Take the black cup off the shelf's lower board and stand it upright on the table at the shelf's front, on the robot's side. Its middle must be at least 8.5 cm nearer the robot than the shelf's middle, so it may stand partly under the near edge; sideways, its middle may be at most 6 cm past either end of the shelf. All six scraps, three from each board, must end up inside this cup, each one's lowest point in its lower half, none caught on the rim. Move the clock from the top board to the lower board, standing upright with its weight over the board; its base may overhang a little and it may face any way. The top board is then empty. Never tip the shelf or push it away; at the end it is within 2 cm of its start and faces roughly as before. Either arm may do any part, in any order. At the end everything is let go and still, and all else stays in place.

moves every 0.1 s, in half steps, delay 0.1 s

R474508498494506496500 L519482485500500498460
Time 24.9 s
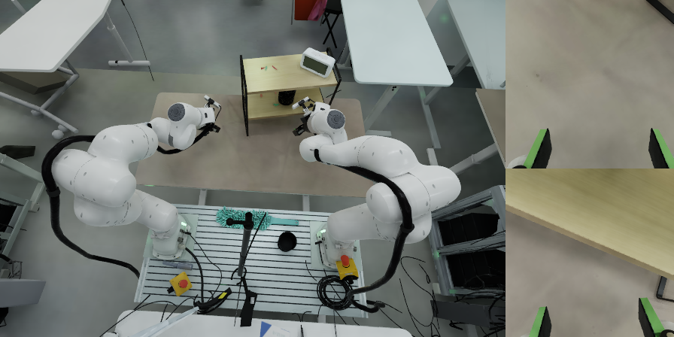C565 R562760427486584552582480554082e601651300 L448763431520587546582511444082e396651311

R448516495486514493500 L538464470500500494460
R452512501488512495500 L534466468498500496460
R458510505490512495500 L528470470498500496460
R454514499488516495500 L534468472498500494460
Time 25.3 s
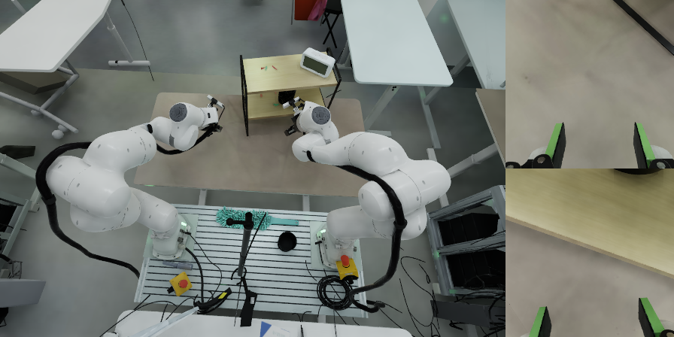C565 R553762426492588546585482550082e596651303 L454757426522586545582508444055e394652306

R428518497486516493500 L550456463500502494460
R454510503490510497500 L530468472498500496466
R464508504494512496500 L529470478498498498475
R448506497496516498500 L539464478498498496485
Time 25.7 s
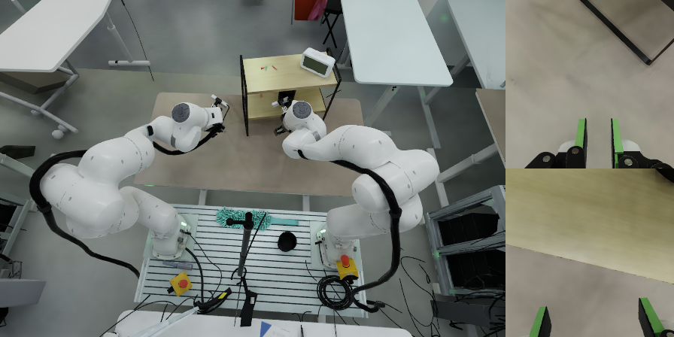C565 R542765425499592539589483543082e593652310 L462750420525586544582505444016e391653299

R424508495496516496500 L552450469498498496494
R454506501496510496500 L531466478
R476496504508506497500 L529468486
R480486499520506497500 L541460487498496500500
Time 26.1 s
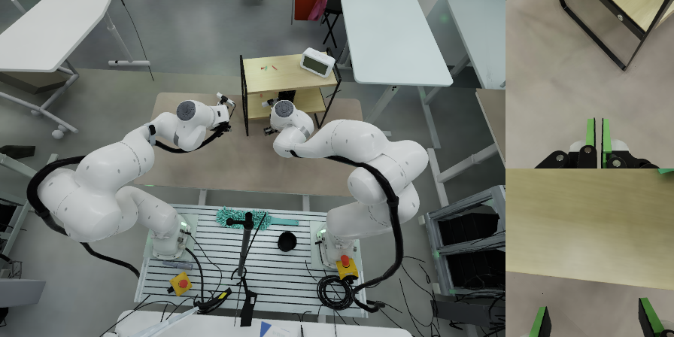C565 R531767424504593537592482535082e590653316 L470742416527586544583503444006e391654295

R471484492526506494500 L553448483
R482490493516504497500 L531464490
R498486502516500499500 L526468498498494502495
R508482501520498499500 L536460502498492504514
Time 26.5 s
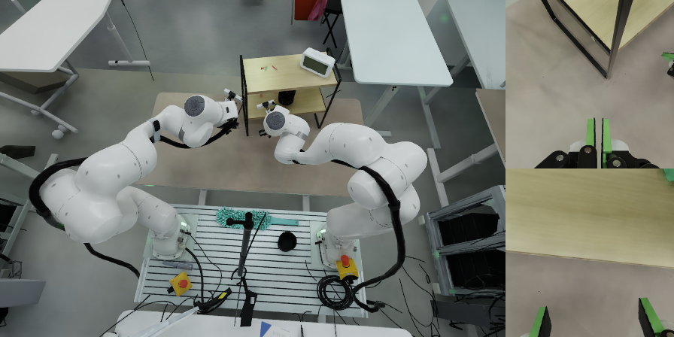C565 R526764424507587549592476530082e590652313 L478734413526586543584502446005e392654294

R508480496526498498500 L554444503498492506500
R504490494518500499500 L534464504498494504500
R504488502518500499500 L529470510498494506493
R504484502520498499500 L535460516498492506486
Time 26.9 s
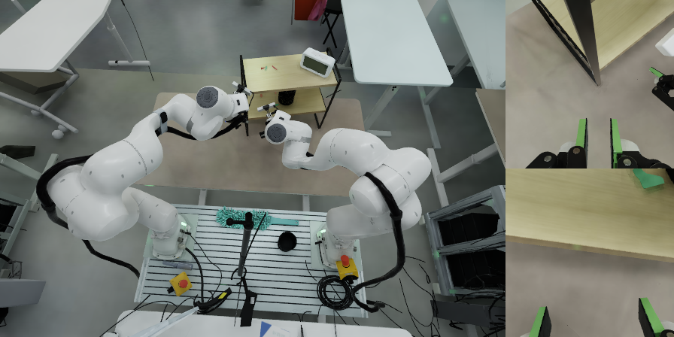C565 R527761423507579561592471527082e590652308 L486725413521588543586504450018e396653297

R506478498524496498500 L551444519499490508489
R506486496516498499500 L533464514498492506500
R504486500518500499500 L531470512502490504500
R504484502522498499500 L539460514504486502500
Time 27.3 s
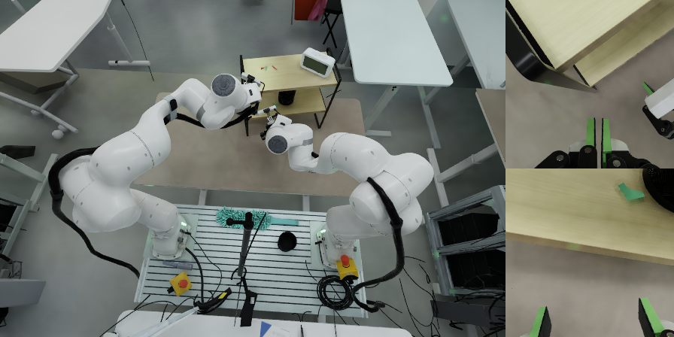C565 R528757423507570571591466524082e589652304 L494717416515589544589507455005e402652303

R506478500526498500500 L551446517504484504500
R508486497516498501500 L535464514502490504495
R506484500518500501500 L533468514506486500514
R508480501524500502500 L543462509512480497500
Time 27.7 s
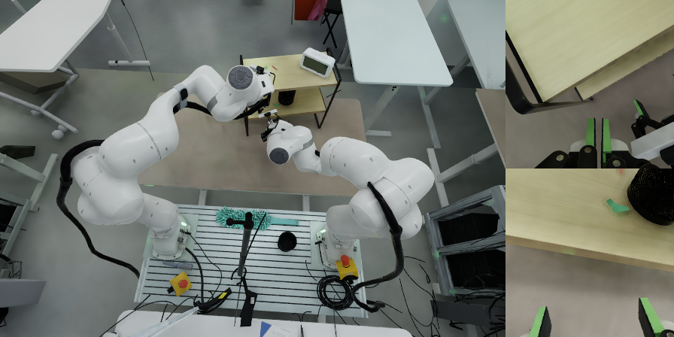C565 R529753423506558582591463519082e588652299 L503708419510587548594508466004e407652310

R508476499528500504500 L553452509514480499500
R514474503529502510500 L551456511518476495492
R519466511533504514500 L549458513523472490486
R523466515529506520500 L552460505527474490489
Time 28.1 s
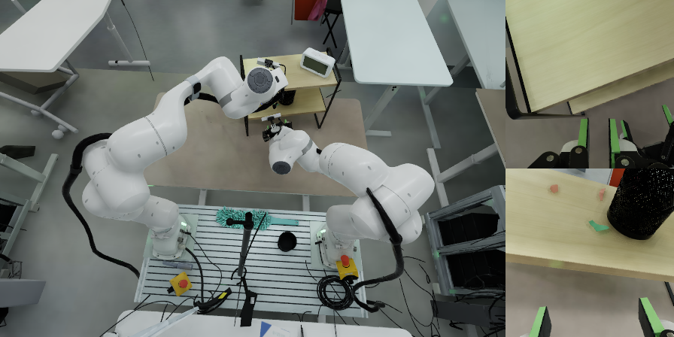C565 R531748424505541591593464511082e587652295 L512700421505581559598508481012e410652315

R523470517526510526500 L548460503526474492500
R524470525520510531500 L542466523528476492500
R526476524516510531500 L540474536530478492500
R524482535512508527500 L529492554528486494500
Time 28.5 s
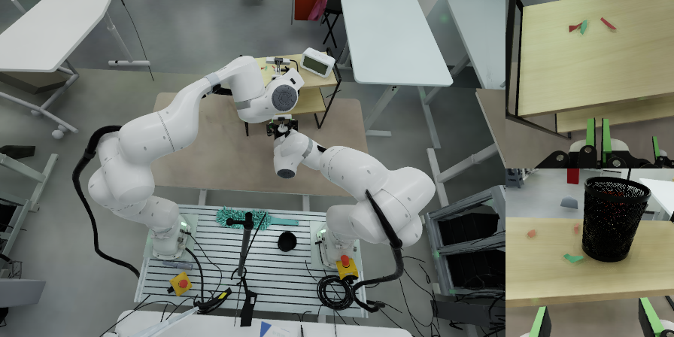C565 R536741428506526596599483499082e587652294 L522692424497567574600503501006e415654323

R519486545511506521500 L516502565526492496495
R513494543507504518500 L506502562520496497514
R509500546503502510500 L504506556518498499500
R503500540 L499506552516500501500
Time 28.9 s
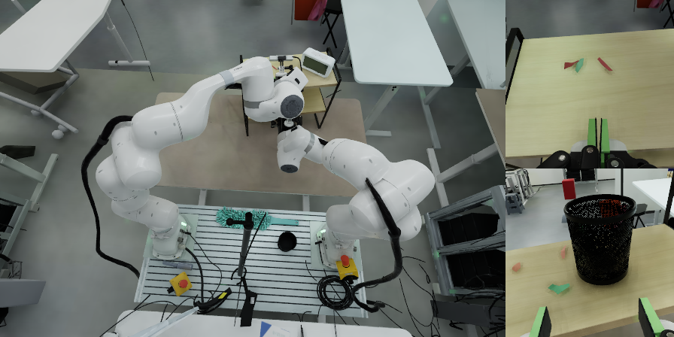C565 R540739436507521598600499493082e588652300 L524692436494554584600500507008e418656333

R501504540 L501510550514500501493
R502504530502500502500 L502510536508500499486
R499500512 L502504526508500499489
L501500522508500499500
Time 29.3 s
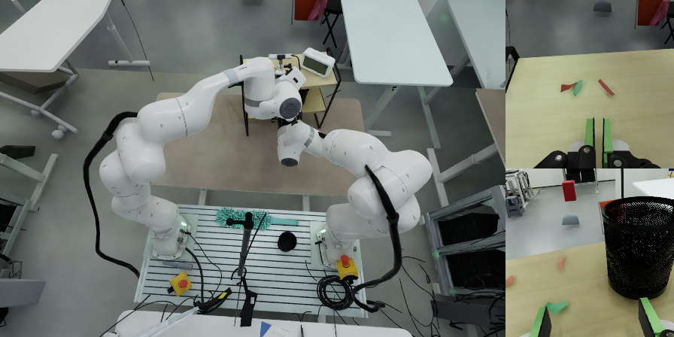C565 R540739443507520598600500493082e589652307 L524695445493547588600501507006e419658337

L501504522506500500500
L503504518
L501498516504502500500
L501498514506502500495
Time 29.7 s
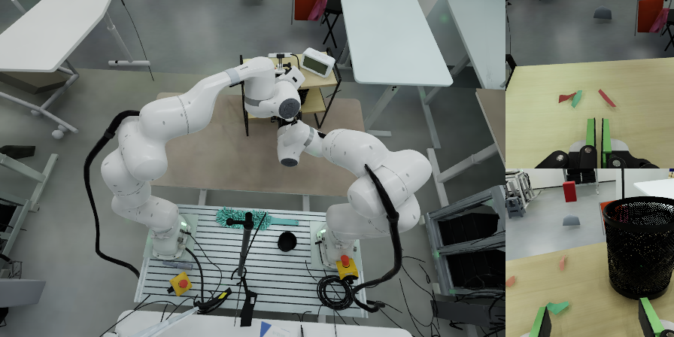C565 R540739443506520598600500493082e589652307 L524695450493544590600500507006e420659339

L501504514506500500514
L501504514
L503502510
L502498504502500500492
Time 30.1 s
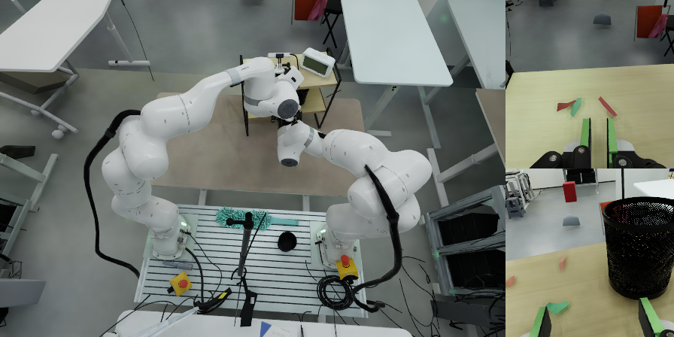C565 R540739443506519598600500493082e589652307 L523696453493542591600500507020e420659341

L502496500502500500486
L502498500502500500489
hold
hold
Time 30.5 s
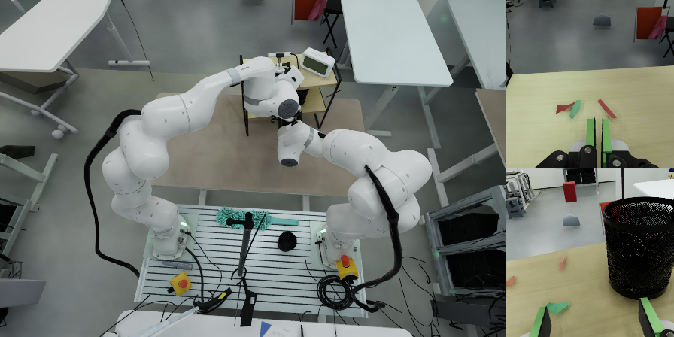C565 R540739443506519598600500493082e589652307 L524696453493541591600500507006e420659341

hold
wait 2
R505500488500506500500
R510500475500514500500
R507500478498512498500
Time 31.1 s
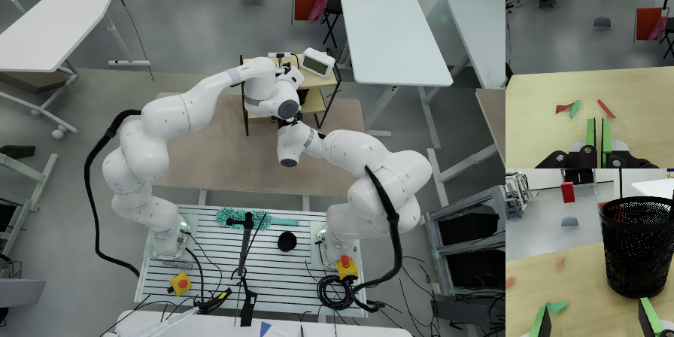C565 R542739441511519598599501489082e589652306 L524696453493541591600500507006e420659341

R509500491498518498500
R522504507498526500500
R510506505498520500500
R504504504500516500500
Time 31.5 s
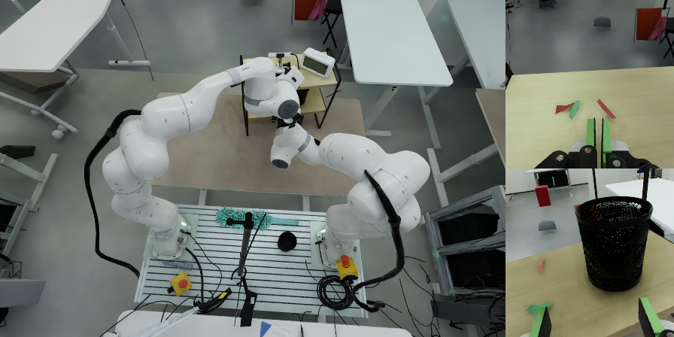C565 R544740440524520595597500476082e588652307 L524696453493541591600500507006e420659341

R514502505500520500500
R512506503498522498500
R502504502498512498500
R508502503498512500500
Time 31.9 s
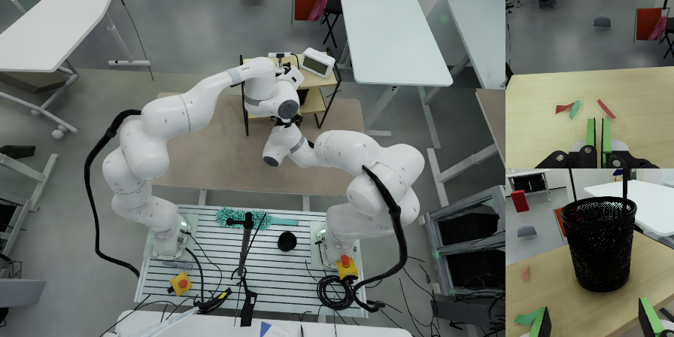C565 R546739440535519592594500465082e588652311 L524696453493541591600500507006e420659341

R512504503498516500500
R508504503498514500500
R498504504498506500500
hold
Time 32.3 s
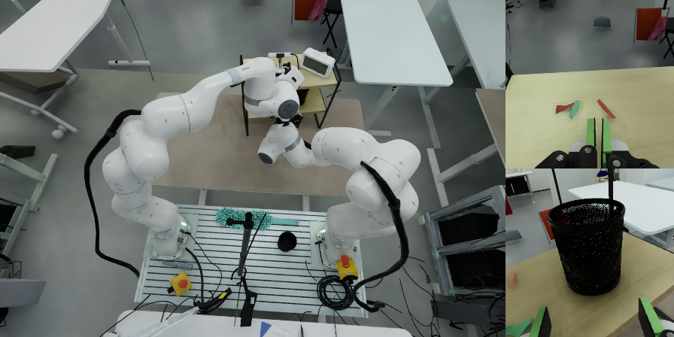C565 R548740441542519589590500457082e588653315 L524696453493541591600500507006e420659341

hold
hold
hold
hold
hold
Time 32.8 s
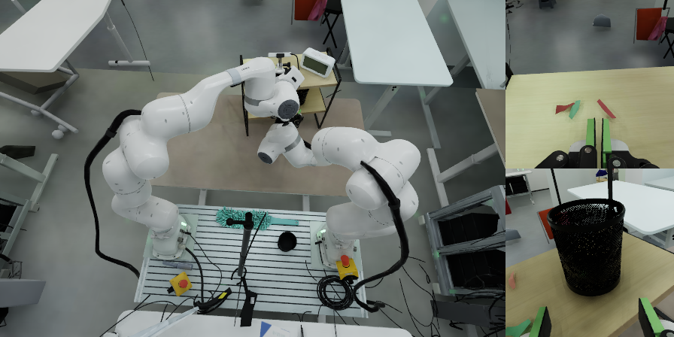C565 R548740441543520588590500456082e588653315 L524696453493541591600500507006e420659341

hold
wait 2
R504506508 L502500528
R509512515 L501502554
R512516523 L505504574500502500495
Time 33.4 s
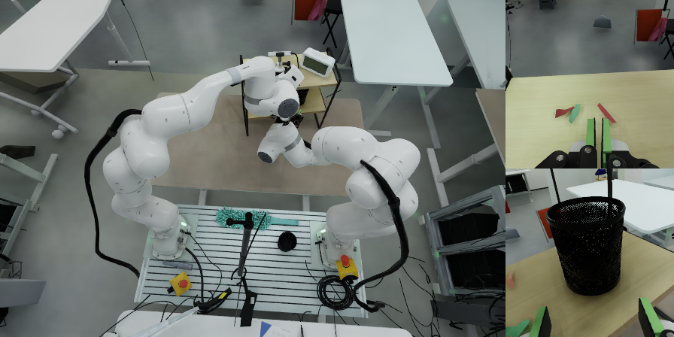C565 R549741442543520588590500456082e588653316 L523696456493540591600500508006e421660343

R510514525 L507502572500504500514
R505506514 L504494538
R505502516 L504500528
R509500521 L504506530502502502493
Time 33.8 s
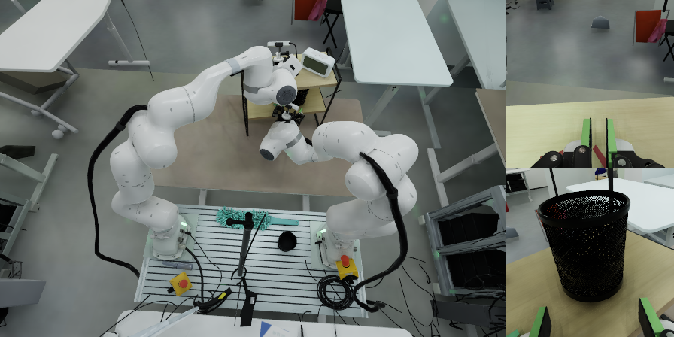C565 R551743445543520588590500456082e588654321 L524697468494540591600500506016e423665351

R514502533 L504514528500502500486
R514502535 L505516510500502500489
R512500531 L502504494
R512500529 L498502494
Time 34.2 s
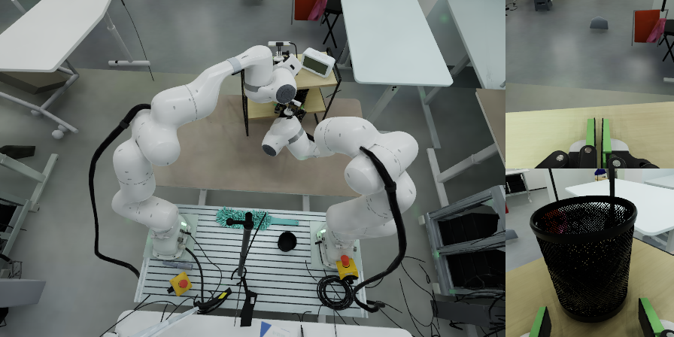C565 R554743451543520588590500456082e589655325 L525699472495540592600500505006e424667353

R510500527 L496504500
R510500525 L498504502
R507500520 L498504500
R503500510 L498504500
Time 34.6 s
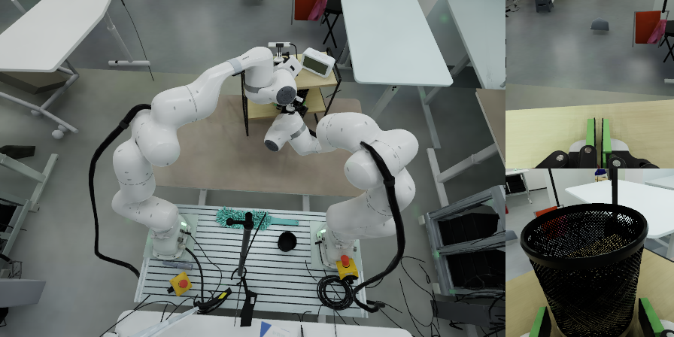C565 R556743457543520588590500456082e590656328 L525700471494539592600501506006e424666353

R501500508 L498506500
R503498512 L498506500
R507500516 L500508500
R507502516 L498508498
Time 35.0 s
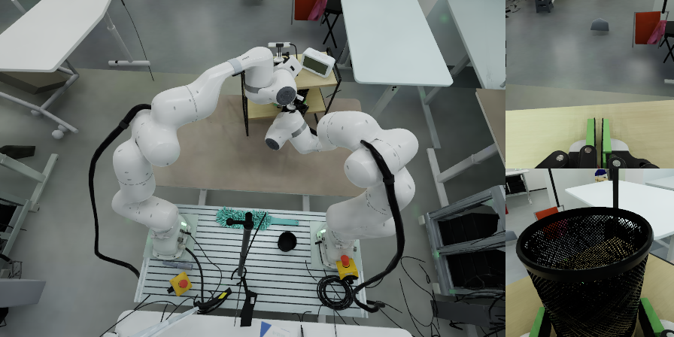C565 R557743459543520588590500456082e591656329 L525700471494539592600501506006e424666353

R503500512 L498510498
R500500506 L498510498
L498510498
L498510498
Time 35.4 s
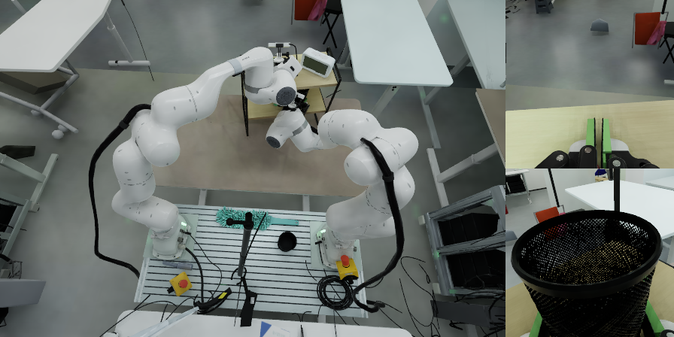C565 R558743461543520588590500456082e591656330 L525700471495539592600501506006e424666353

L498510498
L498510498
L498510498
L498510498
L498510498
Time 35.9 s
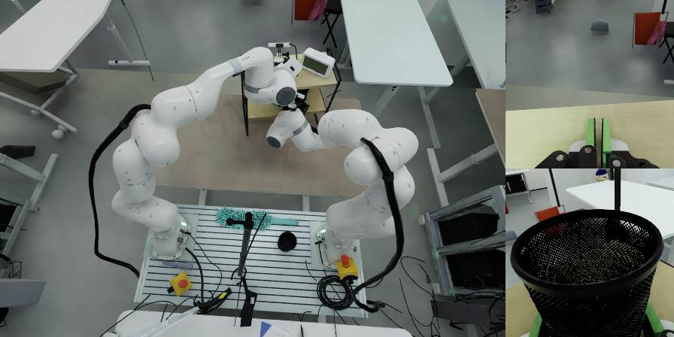C565 R558743461543520588590500456082e591656330 L525700471495539592600501506006e424666353

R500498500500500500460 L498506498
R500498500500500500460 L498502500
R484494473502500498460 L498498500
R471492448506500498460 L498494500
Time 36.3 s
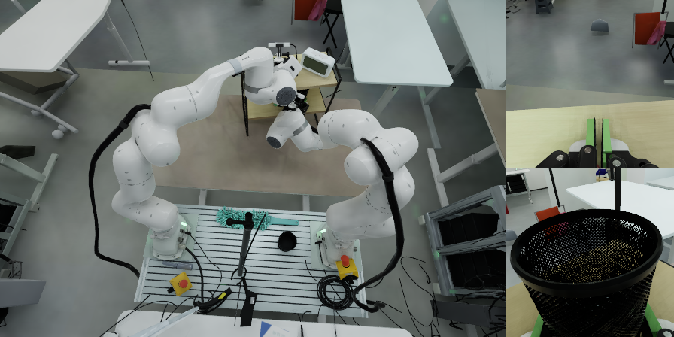C565 R558743460543520588590500457080e591656330 L525700471495539592600500506006e424666353

R477492453506502498460 L500494498
R483496457 L500496498
R479500455
R466498436
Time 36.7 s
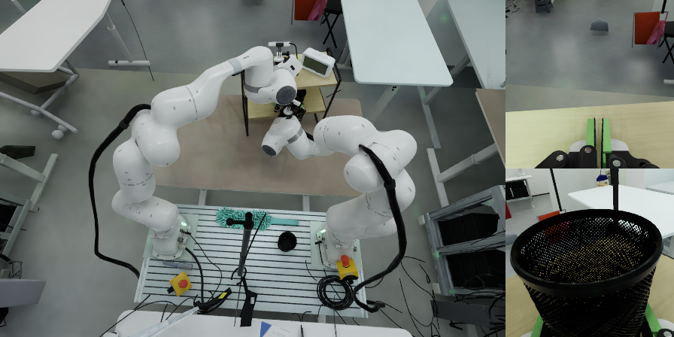C565 R551743450543518589590500457080e589655324 L525699471495539592600500506006e424666353

R465494430
R472498438
R472500442
R470498438
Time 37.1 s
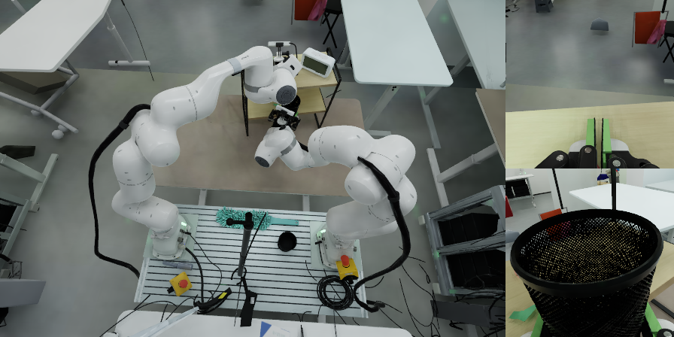C565 R545743438543517589590500457080e587654318 L524699471495540592600501506006e424666352

R470498436
R472498438
R467478450498500500490
R464460462498496500490
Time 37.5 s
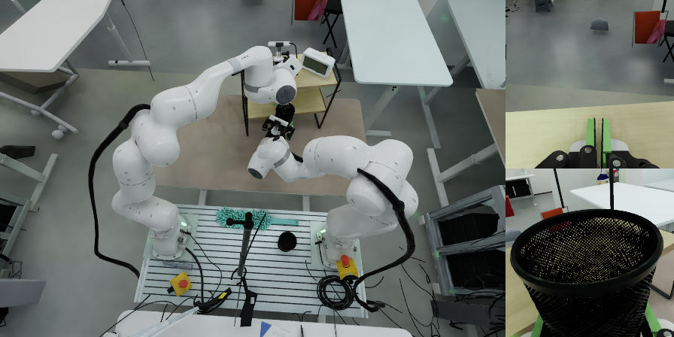C565 R536741424542517589590500457080e585653311 L524699471495540592600501506006e424666352

R468456474
R478468501496498500490
R484476525
R486476535496498502490
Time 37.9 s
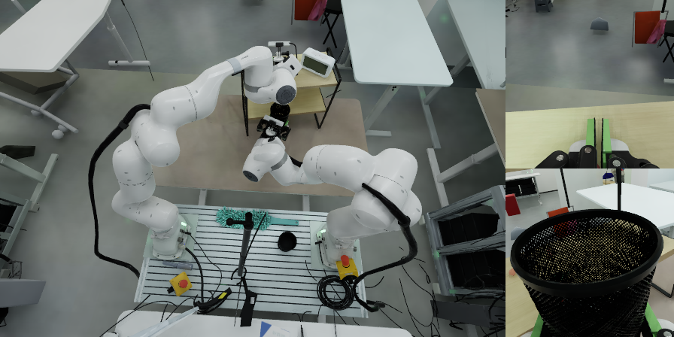C565 R531734422540518590591500459080e586652305 L524699471495540592600501506006e424666352

R486484525
R489490519
R493494518
R495498518
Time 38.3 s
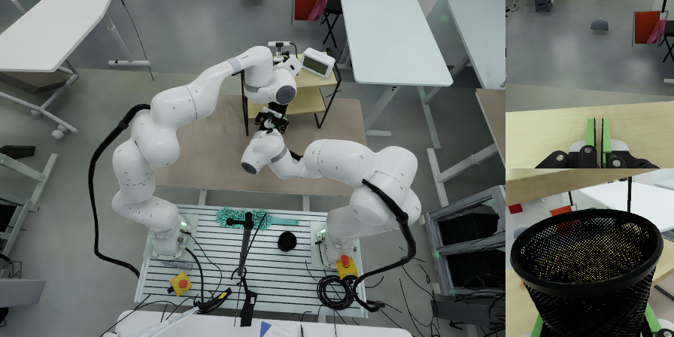C565 R529730427539520590592501460080e586652307 L524699471495540592600501506006e424666352

R495498516
R495496514
R495498514
R495498514
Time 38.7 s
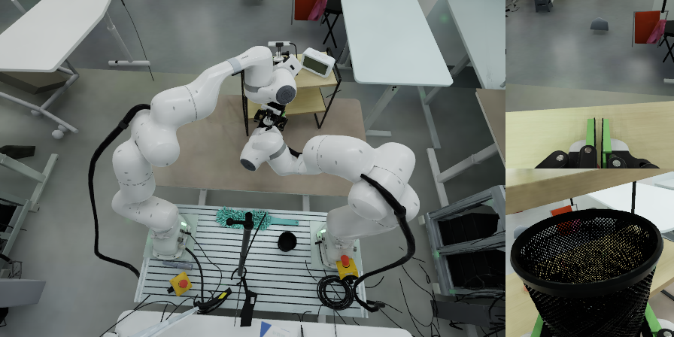C565 R528730430539520590592501460080e586653310 L524699471495540592600501506006e424666352

R497498510
R498500504
hold
hold
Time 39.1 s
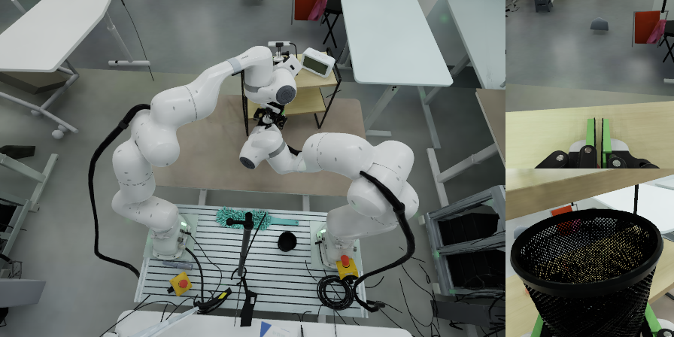C565 R527730432539520590592501460080e585653312 L524699471495540592600501506006e424666352

hold
L499502492
L501502484
L502502468
L501502460
L501502448
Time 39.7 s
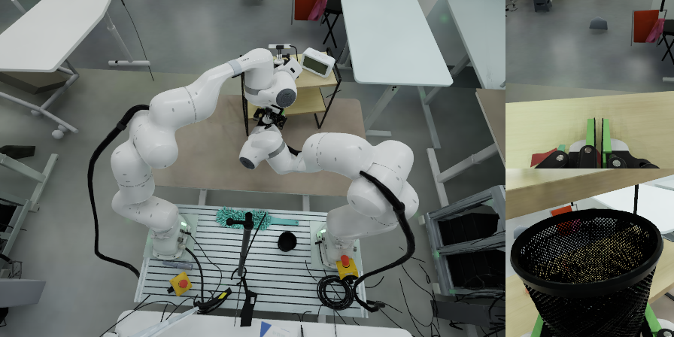C565 R527730432539520590592500460080e585653312 L525699466495540592600501505006e423664349

L500500440
L500502438494498498495
L500502440490498499514
L503502446482500499500
